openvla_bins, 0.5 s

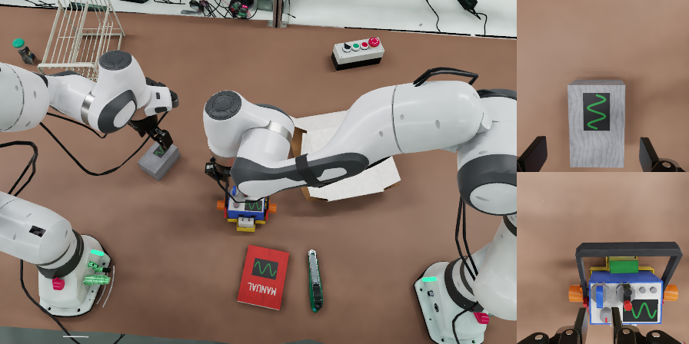R -67 28 1014, 0 43 90, 100 6 -2, 26. L -313 -91 1131, -1 43 90, 84 49 -23, 84. Camera 1110, 1 -43 -90

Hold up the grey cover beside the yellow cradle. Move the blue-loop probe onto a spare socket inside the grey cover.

127 136 147 128 128 128 75 128 142 157 128 128 128 243
